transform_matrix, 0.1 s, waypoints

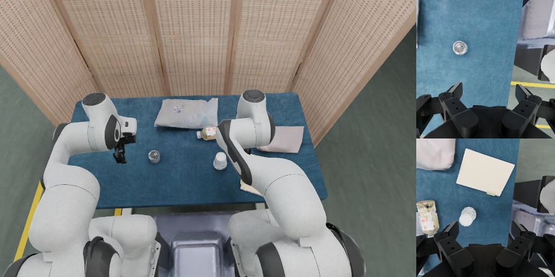R 329 -212 307, -1 -2 -100, -100 -5 1, 85. L 326 273 313, -3 -2 -100, -100 -6 3, 85. Camera -171 -34 1225, 51 -3 -86, -5 -100 1
right matrix: 0.052 -0.999 -0.014 0.329 -0.998 -0.052 -0.017 -0.212 0.017 0.015 -1.000 0.307; gripper: 0.085
left matrix: 0.060 -0.998 -0.029 0.326 -0.998 -0.060 -0.019 0.273 0.017 0.031 -0.999 0.313; gripper: 0.085

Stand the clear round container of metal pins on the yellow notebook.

right matrix: 0.030 -0.999 -0.024 0.349 -1.000 -0.030 -0.010 -0.138 0.009 0.024 -1.000 0.266
left matrix: 0.053 -0.998 -0.034 0.311 -0.999 -0.053 -0.015 0.314 0.013 0.035 -0.999 0.311
